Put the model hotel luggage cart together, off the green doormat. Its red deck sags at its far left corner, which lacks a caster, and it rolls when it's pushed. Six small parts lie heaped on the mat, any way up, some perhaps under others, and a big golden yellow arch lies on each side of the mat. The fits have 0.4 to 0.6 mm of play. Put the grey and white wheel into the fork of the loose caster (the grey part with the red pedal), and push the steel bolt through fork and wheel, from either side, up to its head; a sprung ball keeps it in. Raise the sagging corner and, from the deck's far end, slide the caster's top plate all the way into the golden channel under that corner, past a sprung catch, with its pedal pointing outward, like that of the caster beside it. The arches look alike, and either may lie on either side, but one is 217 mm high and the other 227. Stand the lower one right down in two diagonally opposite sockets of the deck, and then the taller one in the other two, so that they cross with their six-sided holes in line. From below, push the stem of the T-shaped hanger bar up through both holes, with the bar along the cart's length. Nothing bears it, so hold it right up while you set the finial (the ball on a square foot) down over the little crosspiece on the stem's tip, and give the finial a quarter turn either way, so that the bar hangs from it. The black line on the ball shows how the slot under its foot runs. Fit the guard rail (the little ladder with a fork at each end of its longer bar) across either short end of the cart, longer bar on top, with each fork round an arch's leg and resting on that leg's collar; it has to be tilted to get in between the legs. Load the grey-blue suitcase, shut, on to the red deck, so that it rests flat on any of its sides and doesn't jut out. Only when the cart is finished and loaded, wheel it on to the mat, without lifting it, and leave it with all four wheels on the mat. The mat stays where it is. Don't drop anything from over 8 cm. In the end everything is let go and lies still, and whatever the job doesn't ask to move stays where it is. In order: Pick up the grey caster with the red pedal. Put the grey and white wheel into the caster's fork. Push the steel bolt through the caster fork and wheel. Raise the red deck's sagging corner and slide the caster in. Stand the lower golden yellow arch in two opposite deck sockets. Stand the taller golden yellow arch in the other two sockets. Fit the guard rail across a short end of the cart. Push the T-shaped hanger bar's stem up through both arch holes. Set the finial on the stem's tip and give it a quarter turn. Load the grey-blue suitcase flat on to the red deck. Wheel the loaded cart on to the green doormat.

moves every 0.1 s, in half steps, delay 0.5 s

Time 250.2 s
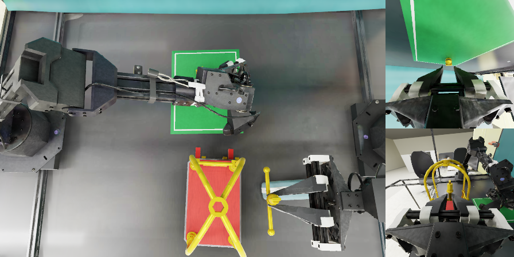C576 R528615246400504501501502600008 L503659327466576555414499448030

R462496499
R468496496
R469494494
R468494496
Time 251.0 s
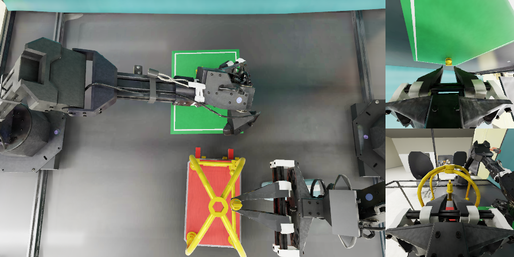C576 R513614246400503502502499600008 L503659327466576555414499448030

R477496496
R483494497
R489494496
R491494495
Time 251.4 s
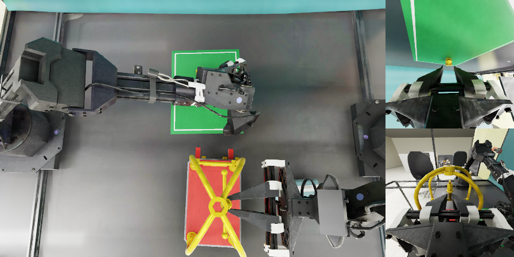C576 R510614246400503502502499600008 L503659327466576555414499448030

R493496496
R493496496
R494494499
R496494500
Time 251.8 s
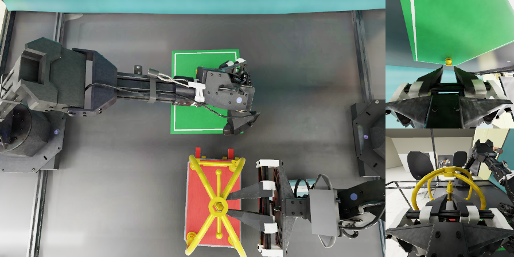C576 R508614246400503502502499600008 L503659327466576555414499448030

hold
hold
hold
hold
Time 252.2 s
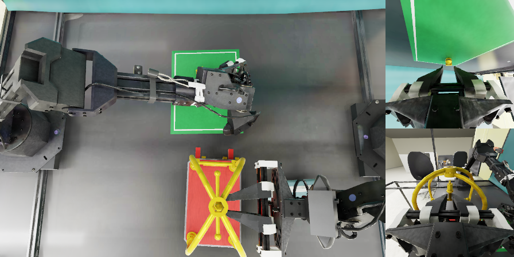C576 R507613245400502502502500600008 L503659327466576555414499448030

L495510509
L489518519499498497500
L485522522
L485518519
L485516514
L487516511
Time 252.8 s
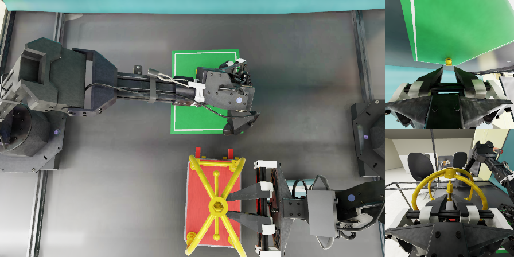C576 R507613245400502502502500600008 L503659327466576555414499448030

L485520510
L484520512
L486520513
L486518513
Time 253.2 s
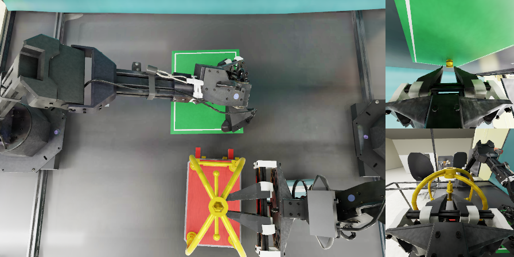C576 R507613245400502502502500600008 L502661330467577555414500449030

L488514509
L488512505
L489510503
L490510501
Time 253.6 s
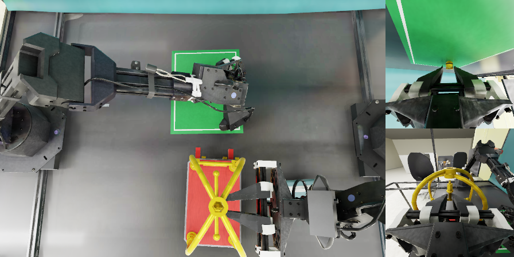C576 R507613245400502502502500600008 L501663331468577555414500449030

L492508502
L492508502
L492508502
L495506502
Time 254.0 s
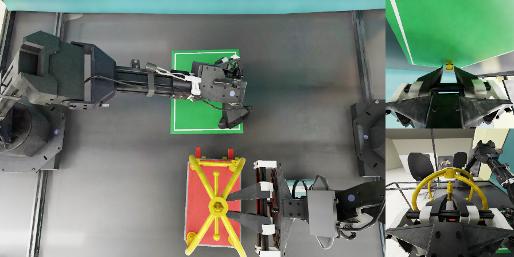C576 R507613245400502502502500600008 L501664332468577555414501449030

L496506500
L498504499
hold
hold
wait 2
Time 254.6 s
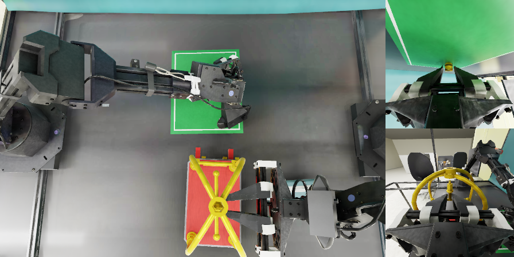C576 R507613245400502502502500600008 L500665333467577555415500448030

hold
hold
L500502500499500502470
L500502500499500502470
L500502500500500500479
L502502501500500500480
L500502500500500500480
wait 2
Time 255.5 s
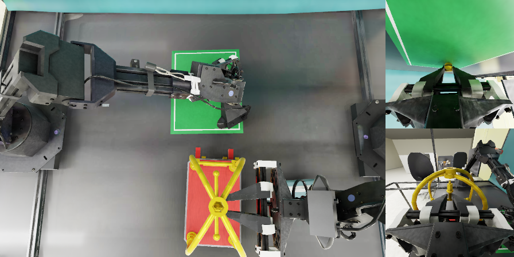C576 R507613245400502502502500600008 L500665332467577555415500448021

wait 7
L501468498
L500434496
L489408475493496489490
L483386456486492476490
L473390439479490468490
L467404428476488466490
L467416419474488465490
L469420416474488465490
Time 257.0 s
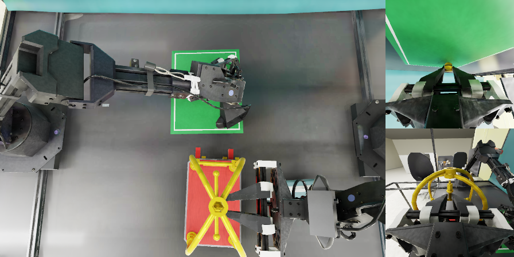C576 R507613245400502502502500600008 L498660332465577553416499446021

L472424415476488466490
L475428419476488466490
L477432418473488466490
L479436419473488466490
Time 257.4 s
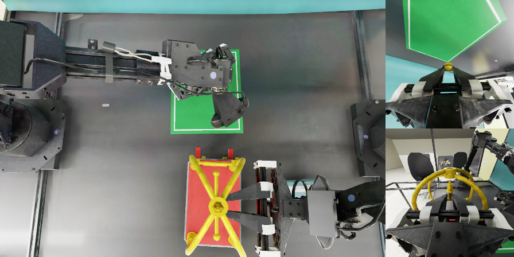C576 R507613245400502502502500600008 L493645322477589540421506439021

L481442420473488466490
L485444418474488465490
L489448418474488465490
L492450417473488466490
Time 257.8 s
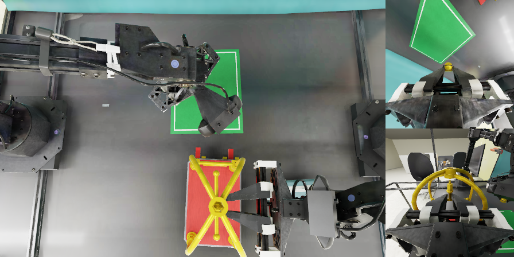C576 R507613245400502502502500600008 L489635310490596527427512432021

L495456419473488466490
L497458420473488466490
L500462419473488466490
L501464418473488466490
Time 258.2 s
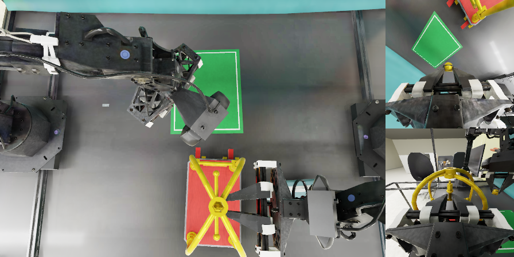C576 R507613245400502502502500600008 L486625298509599512437514424021

L504468420473488466490
L508468422473488466490
L512474422473490466490
L514476423473490466490
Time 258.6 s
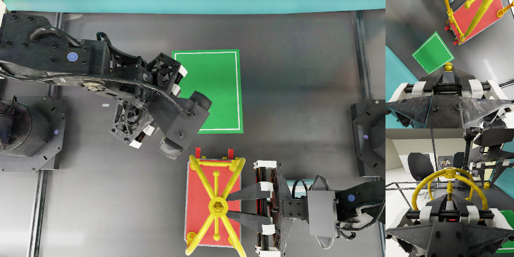C576 R507613245400502502502500600008 L485617284530595497448514416021

L515480426474490469490
L513484436478490474490
L512488447483494477490
L508492465490498485490
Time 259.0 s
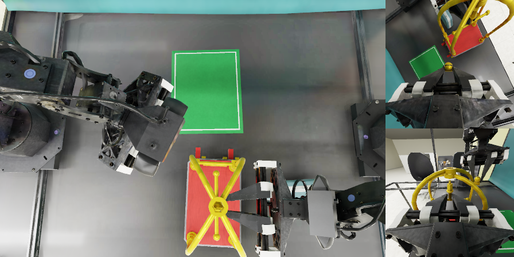C576 R507613245400502502502500600008 L487612271550586486458510410021

L509494473493498489490
L509498473492496491490
L508498470493498489490
L508500474494500490490
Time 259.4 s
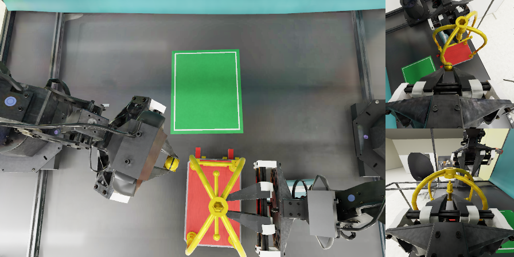C576 R507613245400502502502500600008 L489609260564574479466503406021

L507502476495500493490
L507502479493498492490
L508504474493498492490
L506506478496500495490
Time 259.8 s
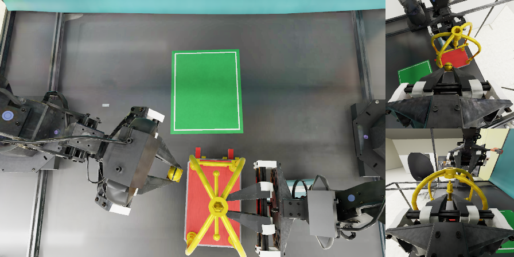C576 R507613245400502502502500600008 L491608257569569478469500405021

L503508483
L501510489
L500510491
L500510491
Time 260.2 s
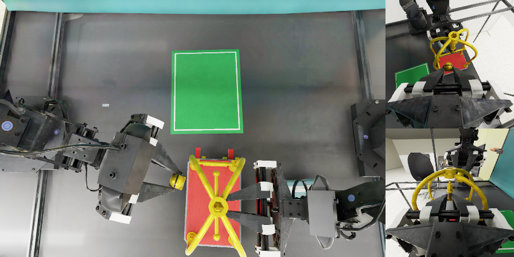C576 R507613245400502502502500600008 L492608254573565477471499404021

L500510491
L499506493
L500504496
hold
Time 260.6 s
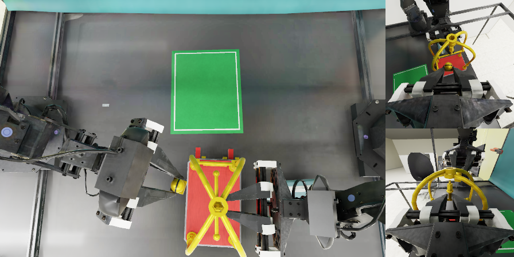C576 R507613245400502502502500600008 L492607253574563476471498404021

hold
hold
hold
hold
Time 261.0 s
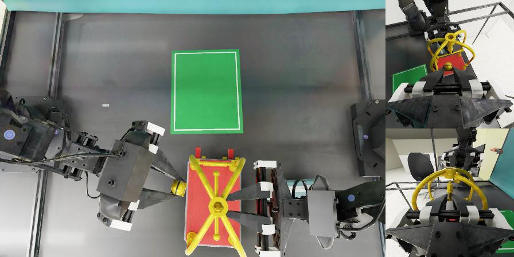C576 R507613245400502502502500600008 L492608252574563476470498405021

R499496502
R500494500
R500490500
R499486502
R499484502
R499482502
R501486503
R500484500
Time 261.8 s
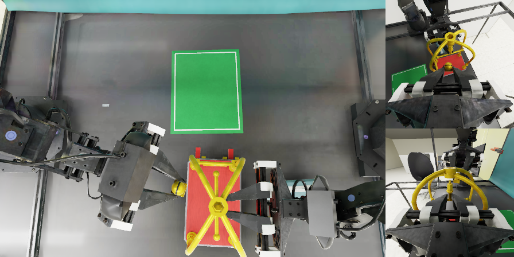C576 R507613245400503502502500600008 L492609252573563476470498405021

R500486500
R500486500
R500490500
R500494500
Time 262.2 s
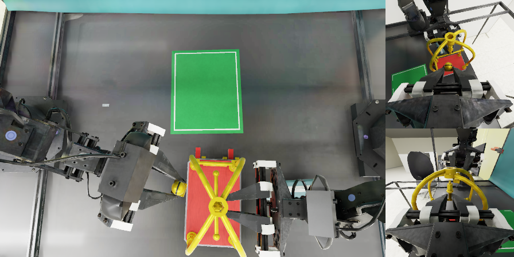C576 R507613245400503502502500600008 L492609252573563476470498405021

hold
hold
hold
hold
R500496500
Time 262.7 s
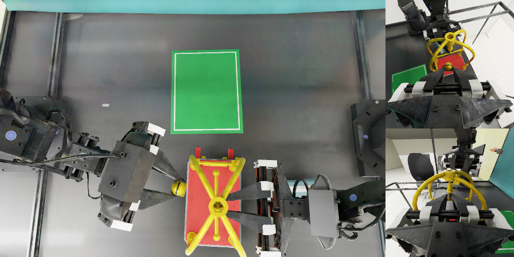C576 R507612245400502502502500600008 L492609252573563476470498405021

R500490500
R500486500
R500486500
R500486500
R502486501
R500490500
R500494500
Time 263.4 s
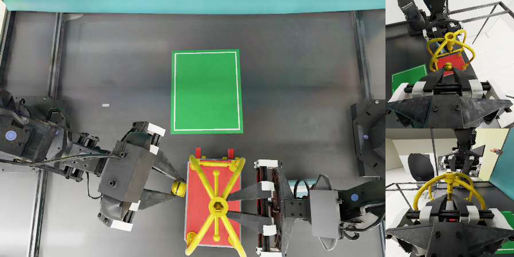C576 R507610245400502502502500600008 L492609252573563476470498405021

hold
hold
hold
R500496500
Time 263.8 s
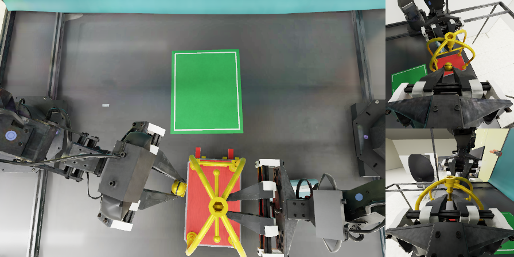C576 R507608245400502502502500600008 L492609252573563476470498405021

R500490500
R500488500
R500486500
R500488500
R500484500
R500490500
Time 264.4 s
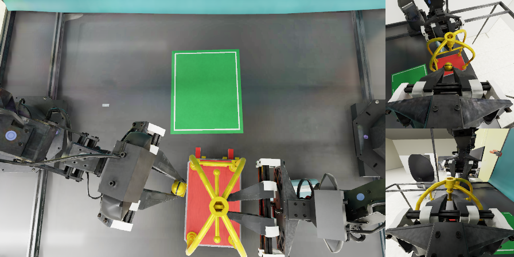C576 R507607245400502502502500600008 L492609252573563476470498405021

R500494500
hold
hold
L499468502507512508490
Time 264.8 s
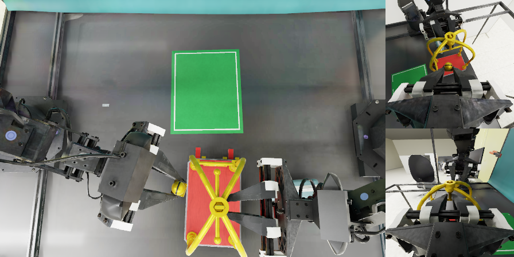C576 R507605245400502502502500600008 L492609252573563476470498405021

L498438503512524516490
L503424502510532519490
L508430502506534522490
L511442497503536520490
L513448494499538518490
